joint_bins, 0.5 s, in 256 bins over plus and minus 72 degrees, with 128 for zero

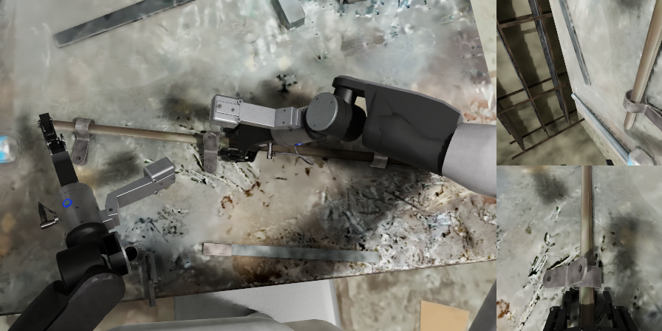R joints 69 45 -100 -96 55 21 20, 406 3 18, 15 66 -74, 98 -22 0, 40. L joints 10 45 30 -134 105 56 -66, 411 285 157, 85 39 -35, -43 15 -89, 51. Camera 139 -37 873, 24 1 -97, -10 -99 -4

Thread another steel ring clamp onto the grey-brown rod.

137 141 136 113 132 140 135 146 133 121 122 128 129 122 131 185
